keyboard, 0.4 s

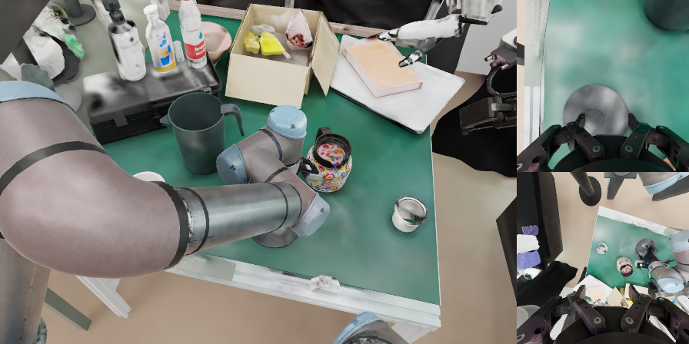R 355 424 389, -1 88 48, -100 1 -3, 87. L 54 853 479, -2 99 -10, 21 11 97, 87. Camera 858, 1 82 58, 100 -1 0

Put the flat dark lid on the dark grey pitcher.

L> a3 s14
